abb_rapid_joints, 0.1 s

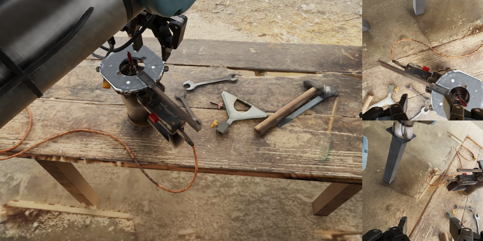R joints 50 -102 104 -62 -60 5, 381 -278 312, 0 66 -75, 80 45 39, 66. L joints 54 -87 81 -84 -86 -17, 504 127 366, 5 4 -100, 32 94 6, 57. Camera 84 2 756, 55 10 -83, 12 -99 -5
T_ROB_R: MoveAbsJ [49.9,-102.4,104.3,-62.5,-60.1,5.0], vmax, fine, tool0;
T_ROB_R: g_MoveTo 66.1;
T_ROB_L: MoveAbsJ [54.3,-87.4,81.0,-84.5,-86.3,-16.7], vmax, fine, tool0;
T_ROB_L: g_MoveTo 56.7;

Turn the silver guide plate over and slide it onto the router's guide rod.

T_ROB_R: MoveAbsJ [51.6,-93.7,102.4,-51.3,-56.8,20.2], vmax, fine, tool0;
T_ROB_R: g_MoveTo 65.6;
T_ROB_L: MoveAbsJ [51.6,-72.0,64.7,-75.8,-89.6,-13.4], vmax, fine, tool0;
T_ROB_L: g_MoveTo 43.0;
